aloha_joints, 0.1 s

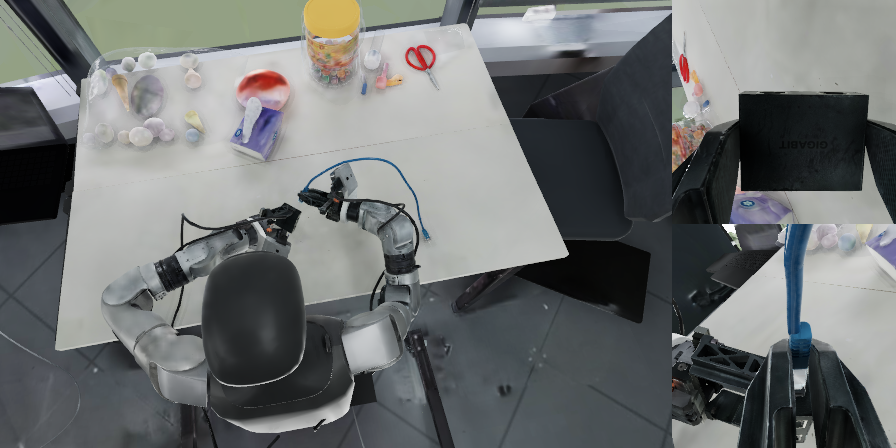R joints -33 -28 -13 -13 54 65 32, 336 -73 159, 54 82 -15, 68 -54 -50, 7. L joints -66 53 -71 -16 13 10 -23, 312 -27 93, 43 -71 -56, -39 42 -82, 56. Camera -68 -80 900, 40 -6 -91, -17 -99 -1
[-1.159, 0.927, -1.236, -0.278, 0.234, 0.171, -0.397, 0.65, -0.582, -0.493, -0.225, -0.219, 0.936, 1.138, 0.565, 0.08]

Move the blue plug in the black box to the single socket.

[-1.240, 0.946, -1.299, -0.275, 0.366, 0.131, -0.458, 0.17, -0.626, -0.512, -0.211, -0.200, 0.937, 1.170, 0.562, 0.00]
